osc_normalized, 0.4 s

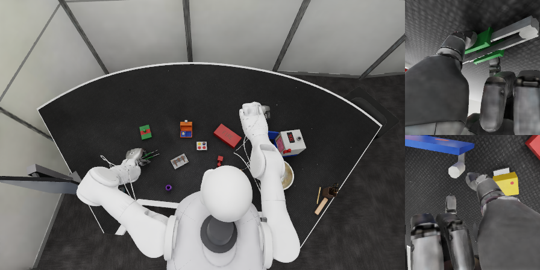R 624 -263 146, -32 -38 -86, -77 64 0, 32, tips -53 -76 197, -49 -116 196, -28 -79 95, -8 -80 88, 11 -86 81. L 412 427 11, 13 -22 -97, 86 51 0, 28, tips -49 81 190, -49 119 191, -26 85 90, -5 87 85, 13 92 75. Camera 33 53 1293, 40 2 -92, 6 -100 0

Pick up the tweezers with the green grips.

[0.000, 0.000, 0.000, 0.000, 0.000, 0.000, 0.29, 0.000, 0.000, 0.000, 0.000, 0.000, 0.000, 0.000, 0.000, 0.000, 0.000, 0.000, 0.000, 0.000, 0.000, 0.000, -0.001, -0.001, 0.076, 0.000, 0.000, 0.000, 0.42, 0.000, 0.000, 0.000, 0.000, 0.000, 0.000, 0.000, 0.000, 0.000, 0.000, 0.000, 0.000, 0.000, 0.000, 0.000]
